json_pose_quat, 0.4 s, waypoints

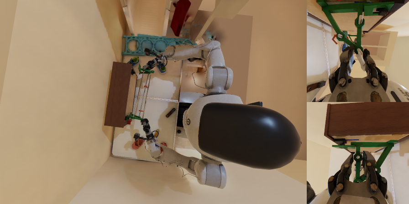R 434 -351 228, 79 62 1, -1 3 -100, 26. L 386 59 243, 49 -87 -3, 8 1 100, 25. Camera 323 -55 1189, 1 -4 -100, -99 -12 0
{"right": {"position": [0.434, -0.351, 0.228], "rotation": [0.644, -0.628, 0.315, -0.302], "gripper": 0.026}, "left": {"position": [0.386, 0.059, 0.243], "rotation": [0.680, 0.688, 0.206, 0.150], "gripper": 0.025}}

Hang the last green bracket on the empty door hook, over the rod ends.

{"right": {"position": [0.435, -0.343, 0.229], "gripper": 0.005}, "left": {"gripper": 0.012}}
